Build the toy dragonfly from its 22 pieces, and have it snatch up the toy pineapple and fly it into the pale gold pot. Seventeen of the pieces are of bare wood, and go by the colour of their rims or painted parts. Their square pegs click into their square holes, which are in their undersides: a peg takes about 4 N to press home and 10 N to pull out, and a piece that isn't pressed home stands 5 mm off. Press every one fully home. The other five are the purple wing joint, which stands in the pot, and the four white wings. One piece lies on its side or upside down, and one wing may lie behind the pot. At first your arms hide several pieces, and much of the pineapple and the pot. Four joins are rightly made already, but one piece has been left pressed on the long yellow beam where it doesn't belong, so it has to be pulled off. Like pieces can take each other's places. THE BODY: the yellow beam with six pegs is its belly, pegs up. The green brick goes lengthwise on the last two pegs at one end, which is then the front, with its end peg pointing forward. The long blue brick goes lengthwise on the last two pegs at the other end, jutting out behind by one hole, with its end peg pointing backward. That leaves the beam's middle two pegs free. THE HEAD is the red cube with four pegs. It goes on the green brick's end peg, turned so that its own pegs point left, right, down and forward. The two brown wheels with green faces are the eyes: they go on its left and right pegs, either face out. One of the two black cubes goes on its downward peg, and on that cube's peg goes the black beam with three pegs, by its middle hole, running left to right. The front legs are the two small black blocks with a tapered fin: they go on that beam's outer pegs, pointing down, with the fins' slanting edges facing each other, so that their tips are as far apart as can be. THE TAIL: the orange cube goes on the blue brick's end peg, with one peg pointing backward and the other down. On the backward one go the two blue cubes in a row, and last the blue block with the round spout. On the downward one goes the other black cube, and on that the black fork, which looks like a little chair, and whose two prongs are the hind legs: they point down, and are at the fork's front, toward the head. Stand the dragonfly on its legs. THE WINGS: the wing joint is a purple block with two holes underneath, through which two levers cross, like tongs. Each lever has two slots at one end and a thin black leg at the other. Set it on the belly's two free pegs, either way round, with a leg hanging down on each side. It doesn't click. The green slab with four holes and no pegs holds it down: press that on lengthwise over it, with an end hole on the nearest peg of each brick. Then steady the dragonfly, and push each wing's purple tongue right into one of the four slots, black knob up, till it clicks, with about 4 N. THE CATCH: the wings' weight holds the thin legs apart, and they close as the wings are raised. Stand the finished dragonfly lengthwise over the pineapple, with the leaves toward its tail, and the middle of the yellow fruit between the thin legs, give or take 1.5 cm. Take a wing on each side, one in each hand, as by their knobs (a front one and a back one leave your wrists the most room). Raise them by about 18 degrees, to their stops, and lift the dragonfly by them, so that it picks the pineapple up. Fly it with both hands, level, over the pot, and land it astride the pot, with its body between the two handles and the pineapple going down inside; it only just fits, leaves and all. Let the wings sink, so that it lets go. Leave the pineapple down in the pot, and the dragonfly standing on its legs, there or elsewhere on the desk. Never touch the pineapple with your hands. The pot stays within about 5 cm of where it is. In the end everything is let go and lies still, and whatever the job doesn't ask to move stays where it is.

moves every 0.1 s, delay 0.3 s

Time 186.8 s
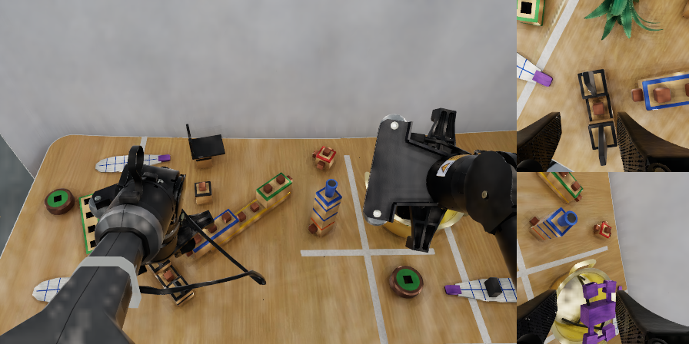C553 R552613332492578563519439577050 L464647316484598514584505555047

L507516499499501498500
L506511500499503499500
L504506501
L503503501
